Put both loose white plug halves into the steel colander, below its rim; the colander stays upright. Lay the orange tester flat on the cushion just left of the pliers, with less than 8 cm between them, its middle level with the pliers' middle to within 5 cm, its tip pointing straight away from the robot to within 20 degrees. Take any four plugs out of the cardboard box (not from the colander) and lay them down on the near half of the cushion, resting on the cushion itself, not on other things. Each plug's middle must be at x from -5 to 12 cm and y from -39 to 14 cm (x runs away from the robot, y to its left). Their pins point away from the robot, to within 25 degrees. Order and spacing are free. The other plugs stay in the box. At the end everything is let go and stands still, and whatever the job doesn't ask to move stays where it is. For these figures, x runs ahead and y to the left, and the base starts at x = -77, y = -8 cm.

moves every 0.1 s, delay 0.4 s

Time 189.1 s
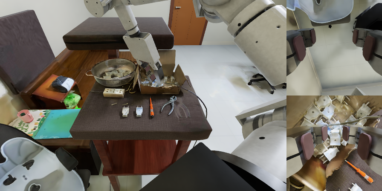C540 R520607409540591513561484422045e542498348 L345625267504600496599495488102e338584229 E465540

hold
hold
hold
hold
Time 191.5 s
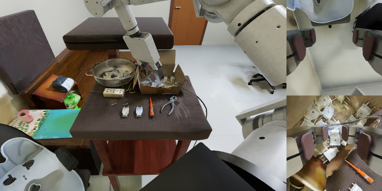C540 R520607409540591513561484422047e542498348 L345625267504600496599495488102e338584229 E465540

R500500500500500500505
hold
hold
hold
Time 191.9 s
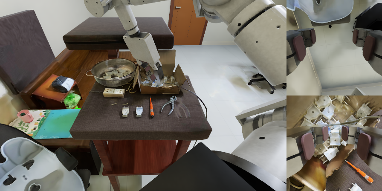C540 R520607409540591513561484422048e542498348 L345625267504600496599495488102e338584229 E465540

hold
hold
hold
hold
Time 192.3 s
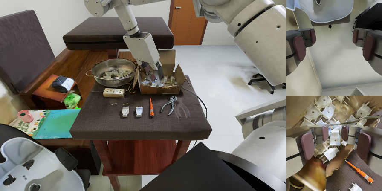C540 R520607409540591513561484422045e542498348 L345625267504600496599495488102e338584229 E465540

hold
hold
hold
hold
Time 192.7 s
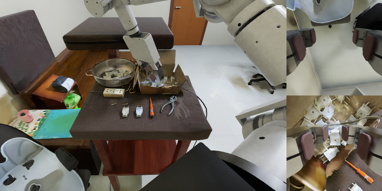C540 R520607409540591513561484422044e542498348 L345625267504600496599495488102e338584229 E465540

hold
R501501500
R502503501500500500496
R501502501500500500488
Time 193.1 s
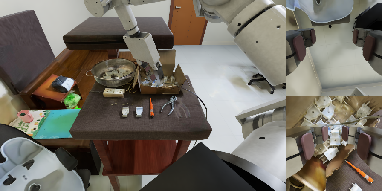C540 R520607409540591513561484422044e542498348 L345625267504600496599495488102e338584229 E465540

R501501500500500500495
R500501500500500500496
hold
hold
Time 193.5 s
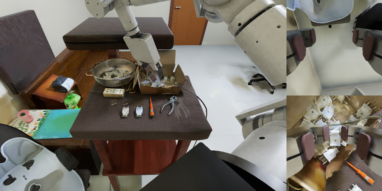C540 R520608409540591513561484422032e542498349 L345625267504600496599495488102e338584229 E465540

R500500500500500500495
hold
hold
hold
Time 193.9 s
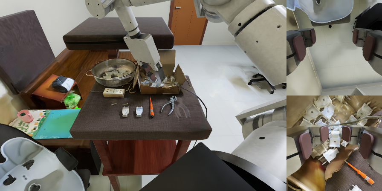C540 R520608409540591513561484422030e542498349 L345625267504600496599495488102e338584229 E465540

hold
hold
hold
hold
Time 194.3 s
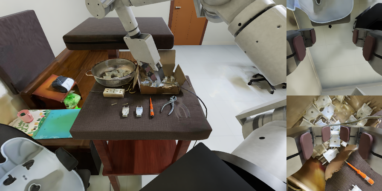C540 R520608409540591513561484422023e542498349 L345625267504600496599495488102e338584229 E465540

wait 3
R501498501
R502496501
R502492503
R503489504
R495479500
R488470497
R484468495
R484468495
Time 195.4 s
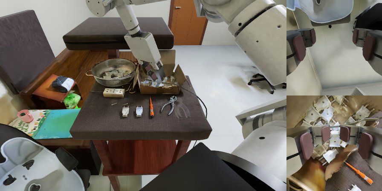C540 R521606409540591512560484422023e542498348 L345625267504600496599495488102e338584229 E465540

R490482497
R496497499
hold
hold
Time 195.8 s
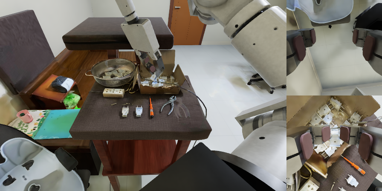C540 R517591409540591512559484421023e537499346 L345625267504600496599495488102e338584229 E465540

hold
R493485497
R486471493
R476469482
R469470473
R464484458
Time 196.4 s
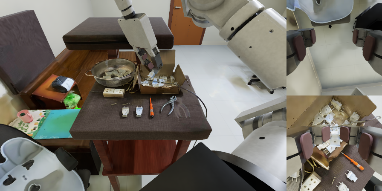C540 R516588408541591512559484421023e530502342 L345625267504600496599495488102e338584229 E465540

R463491448
R463498448e488487477
R462504448e493489481 L500504501
R466502458504508502500 L501504500
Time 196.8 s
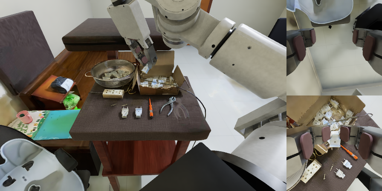C540 R504577397540591513560485421023e516508333 L345626267504600496599495488102e338584228 E465540

R468504466508517506500 L500505500
R474501476511528509500 L500504499
R478502483514537512500 L500505500
R478502484514539513500 L500505500
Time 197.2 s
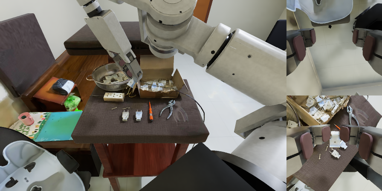C540 R486585374539591514556488418023e512508323 L346631263504600496599495490102e340588222 E465540

R479500488514539513500 L500504500
R478501489512540513500e508486485
R478501489511540514500e507487484
R477502491511540514500
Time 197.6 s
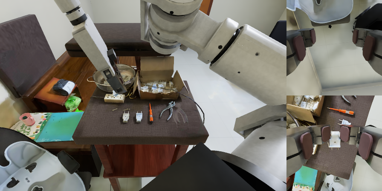C540 R471590363530595513506511401023e511506319 L342635261504600496599495490102e336592220 E465540

R478502491509541513500
R479504491507541514500
R481506491506540514500e517483495
R485508492504540514500e519483497
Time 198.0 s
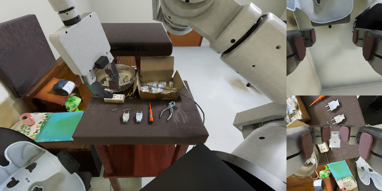C540 R460592357517597514443521421023e515499315 L342636261504600496599495490102e336592220 E465540

R485511492503540515500
R487518493502525509500
R487526495501510503500e497504506
R491534495500504501500e496508514
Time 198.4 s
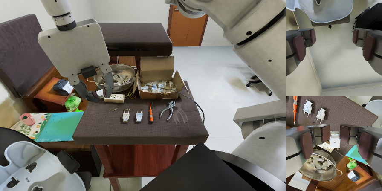C540 R450595353505599515404508474023e520494311 L342636261504600496599495490102e336592220 E465540

R495540495
R499540498
R501540500
R502531500e498507513
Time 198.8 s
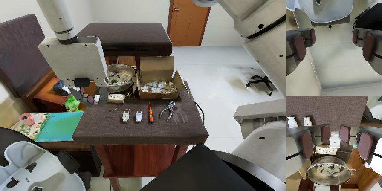C540 R445606351500599516400500499023e523491311 L342636261504600496599495490102e336592220 E465540

R502522500e499506515
R501513498
R501507499
R500503500
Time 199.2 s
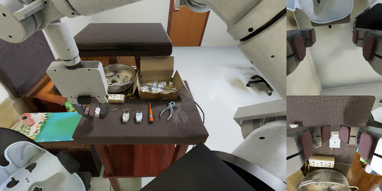C540 R444620351499599516400500499023e521494314 L342636261504600496599495490102e336592220 E465540

R500501500e501503510
R500500500500501500523e502504513
R500501499500500500523
R500500500500500500506
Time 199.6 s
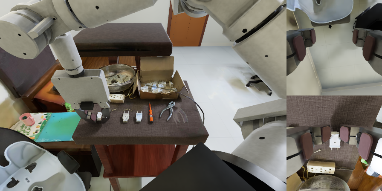C540 R444626350500599516400500499023e521495318 L342636261504600496599495490102e336592220 E465540

hold
hold
hold
hold
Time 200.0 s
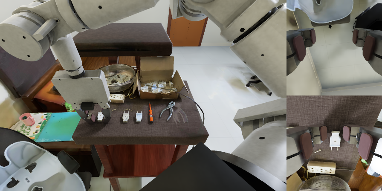C540 R445626351500599516400500500047e521496320 L342636261504600496599495490102e336592220 E465540

hold
hold
hold
hold
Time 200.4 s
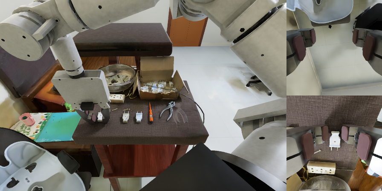C540 R445626351500599516400500500046e521496320 L342636261504600496599495490102e336592220 E465540

hold
hold
hold
hold
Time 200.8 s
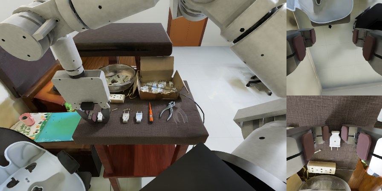C540 R445626351500599516400500500043e521496320 L342636261504600496599495490102e336592220 E465540

hold
hold
hold
hold
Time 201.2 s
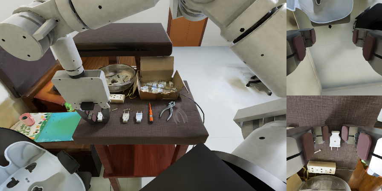C540 R445626351500599516400500500043e521496320 L342636261504600496599495490102e336592220 E465540

hold
hold
hold
hold
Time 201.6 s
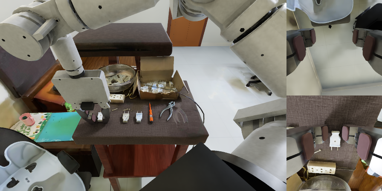C540 R445626351500599516400500500043e521496320 L342636261504600496599495490102e336592220 E465540

hold
hold
hold
R500500499500500500505
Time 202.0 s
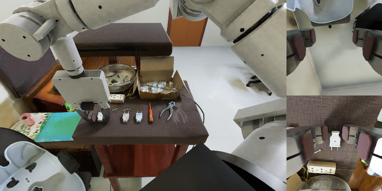C540 R445626351500599516400500500046e521496320 L342636261504600496599495490102e336592220 E465540

hold
hold
hold
hold
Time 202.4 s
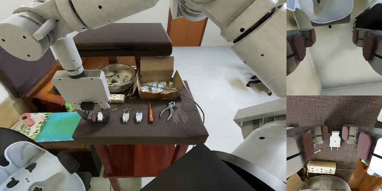C540 R445626351500599516400500500047e521496320 L342636261504600496599495490102e336592220 E465540

hold
hold
hold
hold
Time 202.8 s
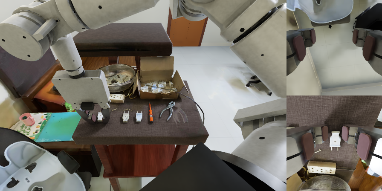C540 R445626351500599516400500500047e521496320 L342636261504600496599495490102e336592220 E465540

hold
hold
hold
hold
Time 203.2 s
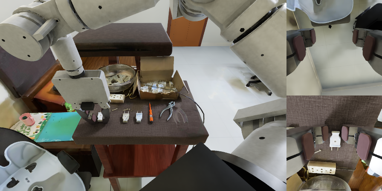C540 R445626351500599516400500500048e521496320 L342636261504600496599495490102e336592220 E465540

R500499500500500500505
hold
hold
hold
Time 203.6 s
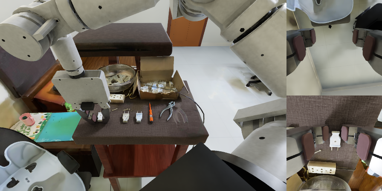C540 R445626351500599516400500500045e521496320 L342636261504600496599495490102e336592220 E465540

R500499501500500500505
R500499500
hold
hold
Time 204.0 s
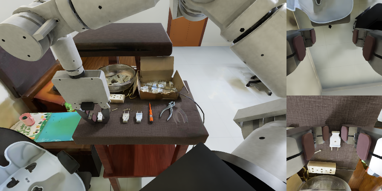C540 R445626351500599516400500500046e521496320 L342636261504600496599495490102e336592220 E465540

hold
hold
hold
hold
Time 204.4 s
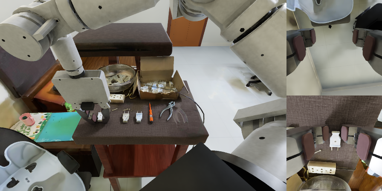C540 R445626351500599516400500500044e521496320 L342636261504600496599495490102e336592220 E465540

hold
R500500500500500500505
hold
hold
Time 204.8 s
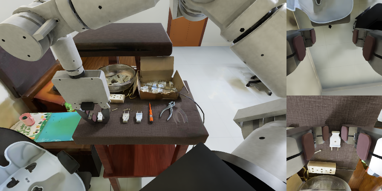C540 R445626351500599516400500500043e521496320 L342636261504600496599495490102e336592220 E465540

hold
R500499500500500500505
hold
hold
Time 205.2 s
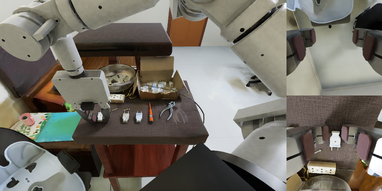C540 R445626351500599516400500500042e521496320 L342636261504600496599495490102e336592220 E465540

hold
hold
hold
hold
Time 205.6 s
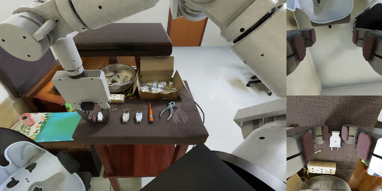C540 R445626351500599516400500500042e521496320 L342636261504600496599495490102e336592220 E465540

hold
hold
R500500500500500500505
hold
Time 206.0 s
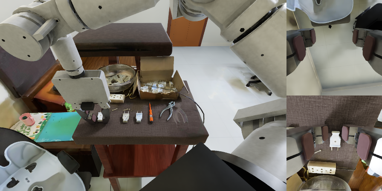C540 R445626351500599516400500500044e521496320 L342636261504600496599495490102e336592220 E465540

hold
hold
R500499500500500500505
hold
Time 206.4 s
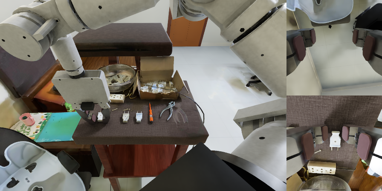C540 R445626351500599516400500500043e521496320 L342636261504600496599495490102e336592220 E465540

hold
hold
hold
hold
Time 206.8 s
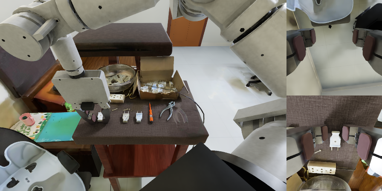C540 R445626351500599516400500500046e521496320 L342636261504600496599495490102e336592220 E465540

hold
hold
hold
hold
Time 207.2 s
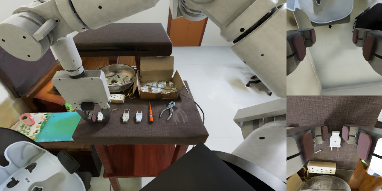C540 R445626351500599516400500500046e521496320 L342636261504600496599495490102e336592220 E465540

hold
hold
hold
R500500500500500500505
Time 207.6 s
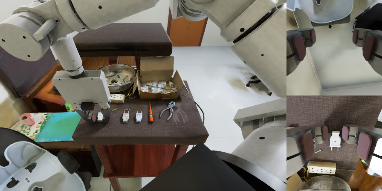C540 R445626351500599516400500500047e521496320 L342636261504600496599495490102e336592220 E465540

hold
hold
hold
hold
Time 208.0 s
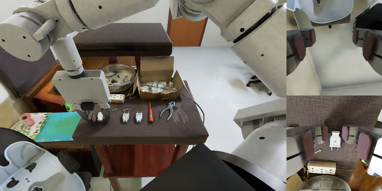C540 R445626351500599516400500500047e521496320 L342636261504600496599495490102e336592220 E465540

hold
hold
hold
hold
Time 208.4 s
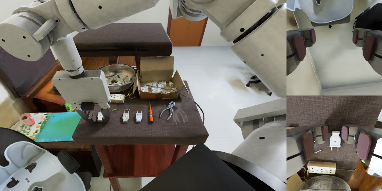C540 R445626351500599516400500500046e521496320 L342636261504600496599495490102e336592220 E465540

hold
hold
hold
hold
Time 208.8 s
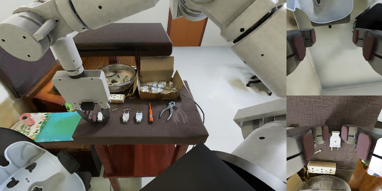C540 R445626351500599516400500500045e521496320 L342636261504600496599495490102e336592220 E465540

R500499501500500500505
hold
hold
hold
